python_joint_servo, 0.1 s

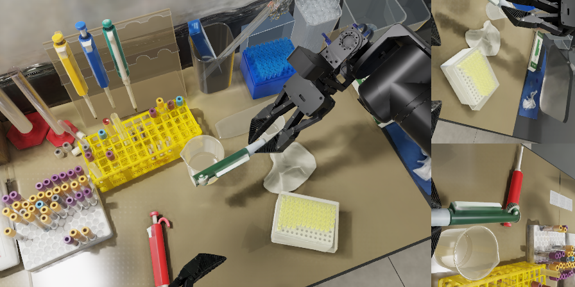R joints -29 -43 26 -83 -8 6 89, 431 -188 134, -16 74 -66, 99 16 -5, 21. L joints -41 61 -77 -157 65 39 31, 211 -58 200, 33 -76 -56, -92 -40 0, 60. Camera 150 2 832, 40 -15 -90, -35 -94 0
right.servo_j([-0.514, -0.748, 0.452, -1.445, -0.133, 0.099, 1.559])
right.gripper.move(0.021)
left.servo_j([-0.711, 1.057, -1.344, -2.737, 1.130, 0.684, 0.545])
left.gripper.move(0.060)

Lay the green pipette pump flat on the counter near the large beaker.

right.servo_j([-0.552, -0.729, 0.550, -1.447, -0.140, 0.030, 1.595])
right.gripper.move(0.003)
